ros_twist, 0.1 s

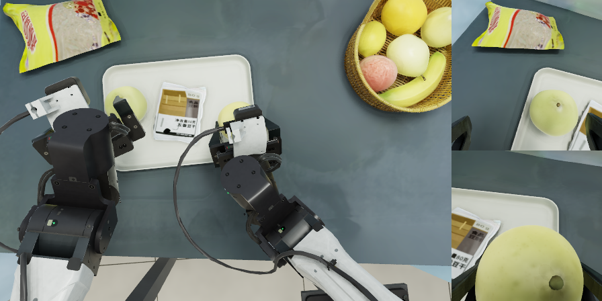R 373 -22 83, 83 13 -54, 17 -98 3, 75. L 392 222 152, 69 26 -68, 35 -94 0, 98. Camera 270 20 703, 9 -2 -100, -7 -100 2

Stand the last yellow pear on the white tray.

right_twist: {linear: {x: -0.004, y: -0.008, z: -0.053}, angular: {x: 0.00, y: 0.00, z: 0.00}}
right_gripper: {position: 0.070}
left_twist: {linear: {x: 0.000, y: 0.000, z: 0.000}, angular: {x: 0.00, y: 0.00, z: 0.00}}
left_gripper: {position: 0.098}
